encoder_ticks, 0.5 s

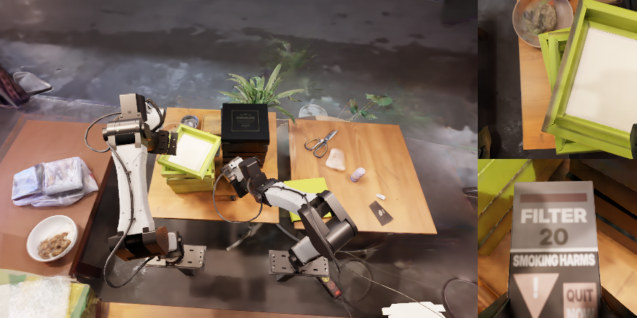R joints 39 87 39 -2 -3 -3, 285 19 67, 48 44 -76, 68 -74 0, 49. L joints 13 77 99 -84 5 12, 274 266 317, 47 1 -88, -1 -100 -2, 98. Camera -162 10 1000, 51 1 -86, 5 -100 3
2488,3035,2492,2029,2019,2017,49,2193,2924,3171,1089,2106,2189,98

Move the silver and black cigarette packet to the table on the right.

2336,2880,2371,1972,1999,1990,45,2193,2924,3171,1089,2106,2189,98
